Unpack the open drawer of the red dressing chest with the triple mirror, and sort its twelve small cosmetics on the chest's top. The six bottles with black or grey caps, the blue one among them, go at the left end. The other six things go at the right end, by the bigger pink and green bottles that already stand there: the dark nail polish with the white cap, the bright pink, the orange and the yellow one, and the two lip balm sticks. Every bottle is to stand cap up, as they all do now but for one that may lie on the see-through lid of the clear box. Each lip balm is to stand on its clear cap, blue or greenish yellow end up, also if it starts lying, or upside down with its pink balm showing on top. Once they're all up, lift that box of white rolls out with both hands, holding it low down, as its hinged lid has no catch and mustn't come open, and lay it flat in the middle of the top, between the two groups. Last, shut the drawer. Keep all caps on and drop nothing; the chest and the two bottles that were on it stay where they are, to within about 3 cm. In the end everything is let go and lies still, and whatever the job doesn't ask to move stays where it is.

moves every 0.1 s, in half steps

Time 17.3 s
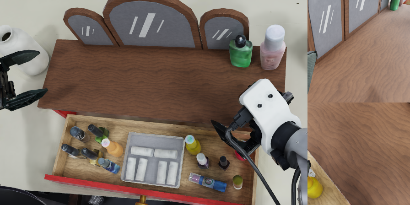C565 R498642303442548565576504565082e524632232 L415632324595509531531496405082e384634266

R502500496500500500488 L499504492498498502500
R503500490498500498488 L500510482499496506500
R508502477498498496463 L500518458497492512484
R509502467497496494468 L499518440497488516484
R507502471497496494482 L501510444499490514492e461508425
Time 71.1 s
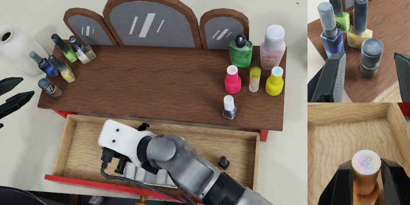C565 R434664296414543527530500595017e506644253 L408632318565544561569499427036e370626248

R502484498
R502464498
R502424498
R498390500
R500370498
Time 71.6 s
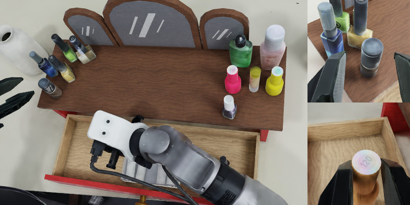C565 R434651297415545527530499595017e506640258 L408632318565544561569499427036e370626248

R501364494
R501410492
R503462492
R504494498
R500494500
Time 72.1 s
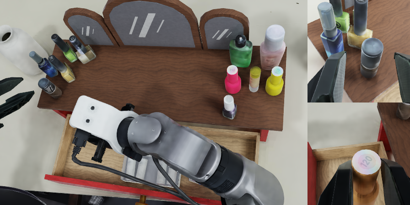C565 R434637296415546527530500595017e503635265 L408632318565544561569499427036e370626248

R498494500
R498494500
R498494500
R498494500
hold
hold
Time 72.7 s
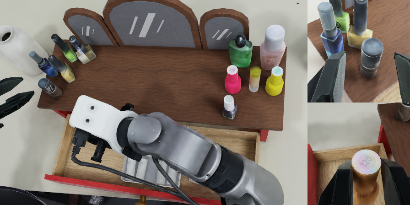C565 R434636296415545526530501595017e503635265 L408632318565544561569499427036e370626248

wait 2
R510498499 L510500495500504500500
R522498500500502500490 L517500490498508502500
R548496500500506500490 L542504478495518509495
R568494498500508500490 L561508468491526513495
R564490498500508502490 L561508468493526513500
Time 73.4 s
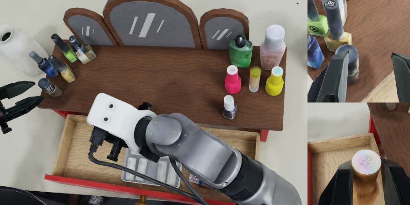C565 R442636297416545530534500594017e508634261 L414633315569548555562500422032e370624249

R564486498500506502490 L559520466491524513500
R568488498500508502490 L561524466491526513500
R578490499500510500490 L567528464489530515500
R576486497500508502490 L567532464490530517500
R578484501502508502490 L565538462488528517500
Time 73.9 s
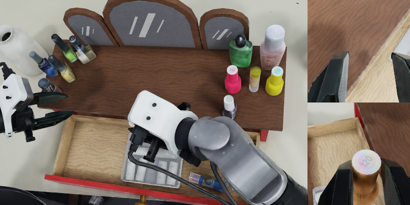C565 R457634296418545535540501592017e519631251 L428637308573558537544502410032e372622256

R581484503502510502490 L565540460488528517500
R585486506502512500490 L565540460488528517500
R585484506502512500490 L565540462488528517500
R587486508502512500490 L563538464490528517500
R587486508502514500490 L559540466490528519500
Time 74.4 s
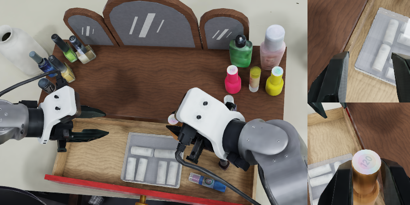C565 R476631295419543541546502589017e525627239 L445645298571569512520497402032e380623267

R589486508502514498490 L557540467490528519500
R589486506502512498490 L557538469492526519500
R589486504502512498490 L558538471492524519500
R591488504502514498490 L560536470492526519500
R583494508502514496490 L558534473492526521500
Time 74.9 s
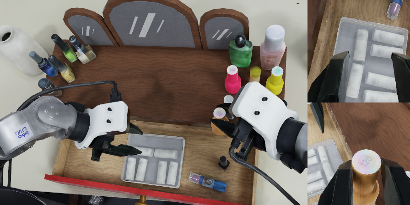C565 R492629295422542547552502585017e527624232 L458651290564576494500492400032e391624277

R578500515500514496490 L558534473494526521500
R563518526500512496490 L558536473494526519500
R549532534498512496490 L558536475494526519500
R531546535498510498490 L560532476493526517500
R521558532496508498490 L564532476493528517500
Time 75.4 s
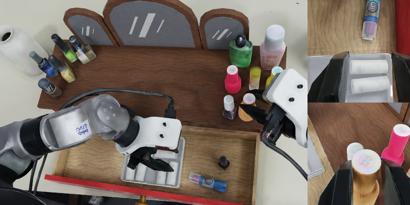C565 R503633302426541554559500581017e527624234 L474659281549583473478482404032e410622283

R516550525496508496490 L551526483495522514500
R513536513496506496490 L535520491499516510500
R510526503496504496490 L524514498501510508500
R508516501498502496516 L516504501502506504500
R508510499498502496516 L509498505
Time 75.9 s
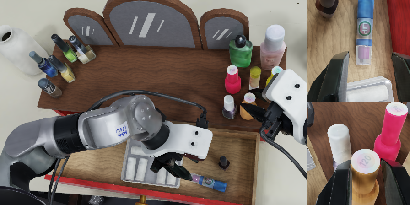C565 R504638304427542554560500580019e526627236 L480663278540585466469477408032e420621284

R508508499498502498513 L503496506
R508506497 L505494506
R508506497 L505494506
R508506497 L504496504
R508504499
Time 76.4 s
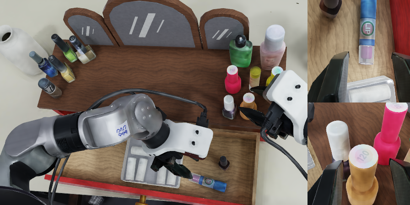C565 R504639304428542554560501580032e526627236 L480663279540585467469479407032e421620284

R506502499
hold
R504496498
R506492495
R513480489
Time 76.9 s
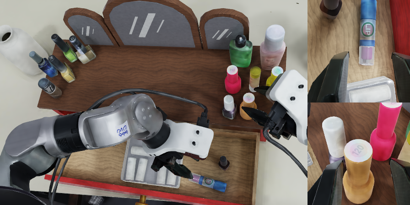C565 R506639304429543555561500579032e526627235 L481663279540586467469479407032e421620284

R517474486
R517472486
R511474489
R509480489
R507482491
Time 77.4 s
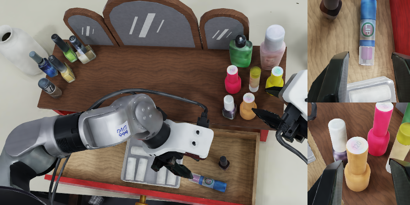C565 R509634301429544555561500579032e527623234 L481663279540586467469479407032e421620284

R507484491
R507482493e505480491
R507484491e505478491
R504488496
R500494498
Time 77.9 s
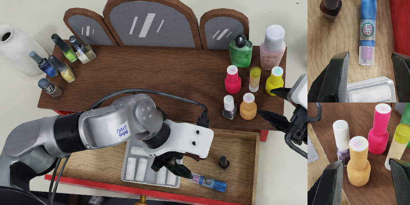C565 R511632300429544555561500579032e528620232 L481663279540586467469479407032e421620284

R498494500
R498496500
R498496500
R498496500
hold
hold
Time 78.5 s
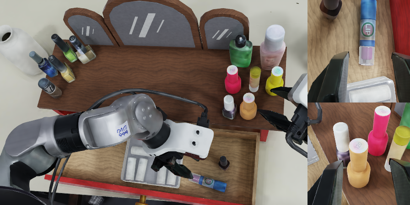C565 R511631300429543555561500579032e528620232 L481663279540586467469479407032e421620284

hold
hold
L502510498
L506520495500502500500
L509540491500504500500
L509554489
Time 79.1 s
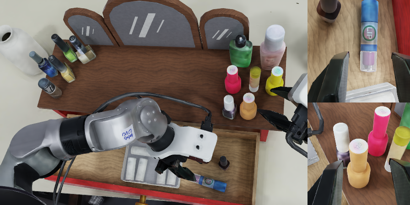C565 R511631300428543555561500579032e528620232 L482667278540586467468479408032e422622283

L507556487
L503550490
L501536494
L502524496
L500514496500502500468
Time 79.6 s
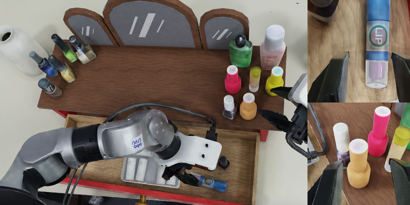C565 R511631300428543555561500579032e528620232 L483675277540586467468480408025e423627281

L500508496498502500468
L499504494498502500483
L498504496498500502484
L498504496498500502484
L498504496498500502484
L498484496
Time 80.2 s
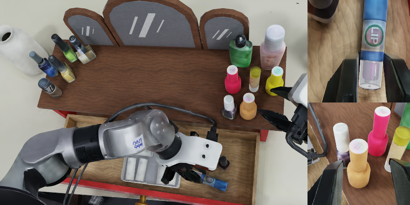C565 R511631300428543555561500579032e528620232 L483675277540586467467480408017e423627281

L498466496
L499442494
L501428494
L501448494
L499474492
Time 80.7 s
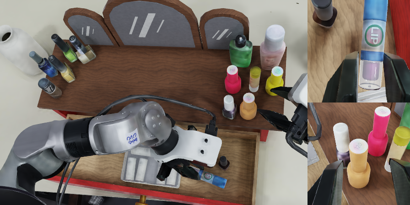C565 R511631300428543555561500579032e528620232 L483666277538587468467480408017e424622283

L499492494
L502494496
L502494496
L502494496
L500496498
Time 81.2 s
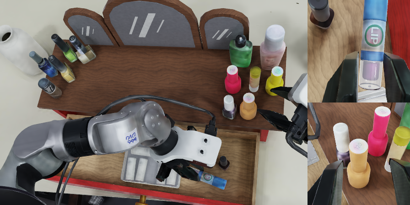C565 R511631300428543555561500579032e528620232 L483665276539586467467479408017e423622283

L500498498
hold
hold
hold
hold
R496498496498502504500 L499492506499496494490
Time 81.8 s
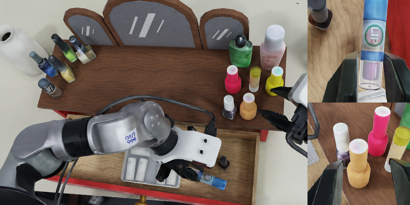C565 R511631300428543555561500579032e528620232 L483665276539586466467479408017e423621283

R489496495497502508500 L497482510499494490490
R477490490496504518500 L495466514498490480490
R469486489494506527500 L493456517498488474490
R462482483493508535500 L492444523497486466490
R458478482493508537500 L492434525497484462490
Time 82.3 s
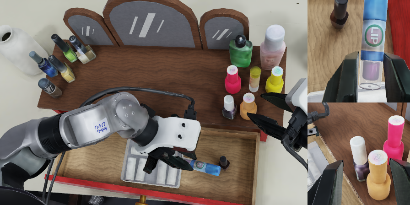C565 R506629297425534557564515576032e528623229 L480657281556577470473483405017e414623283

R456476480493508539500 L494428527496484458490
R456476480493508539500 L494426527496484456490
R456478480493508539506 L495426529496484456490
R456478480493506539506 L493426529496482458490
R458480480493506537505 L492428527498484460490
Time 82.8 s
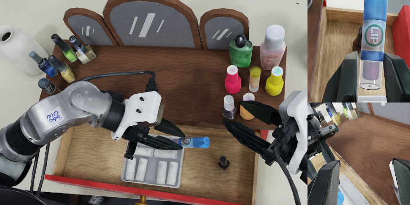C565 R498625294423514562562536570038e525630225 L478642288580556478483486403017e403627281

R462482481493506533500 L492436525499486464490
R468488483494504525500 L494448521499488470490
R472490484494502521500 L495458516498490476490
R477494488495502516500 L495464512498492480490
R481494490495502516500 L497470510499494484490
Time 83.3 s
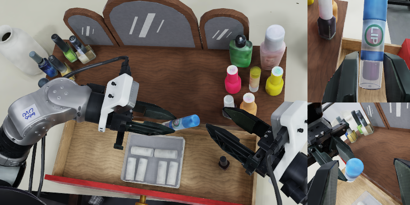C565 R492623292424503564558548566039e522635223 L477633292590540484489487402017e400630279

R485496491497502512500 L497478508499494486490
R485498491497500510500 L497482508499496490490
R485500491497500510500 L497484506499496490490
R485500491497500510500 L497484506499496490490
R487498491497500510500 L497484508499496490490
